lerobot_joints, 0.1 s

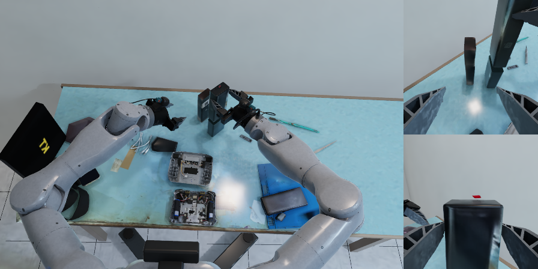R joints 8 -41 -35 -81 103 -24 17, 626 -113 238, 72 69 -4, 69 -73 -5, 66. L joints 16 -48 -15 -86 -75 41 -6, 587 35 178, 54 -58 -61, -72 -69 0, 71. Camera -42 -47 1185, 48 -1 -88, 3 -100 2
{"right_j1.pos": 7.7, "right_j2.pos": -41.4, "right_j3.pos": -34.9, "right_j4.pos": -80.9, "right_j5.pos": 103.2, "right_j6.pos": -24.4, "right_j7.pos": 17.0, "right_grip.pos": 80, "left_j1.pos": 15.8, "left_j2.pos": -47.5, "left_j3.pos": -15.2, "left_j4.pos": -86.4, "left_j5.pos": -74.7, "left_j6.pos": 41.0, "left_j7.pos": -6.1, "left_grip.pos": 86}

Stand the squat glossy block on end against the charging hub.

{"right_j1.pos": 7.6, "right_j2.pos": -42.1, "right_j3.pos": -34.7, "right_j4.pos": -80.1, "right_j5.pos": 103.6, "right_j6.pos": -24.4, "right_j7.pos": 17.0, "right_grip.pos": 31, "left_j1.pos": 15.8, "left_j2.pos": -47.5, "left_j3.pos": -15.2, "left_j4.pos": -86.4, "left_j5.pos": -74.7, "left_j6.pos": 41.0, "left_j7.pos": -6.1, "left_grip.pos": 86}
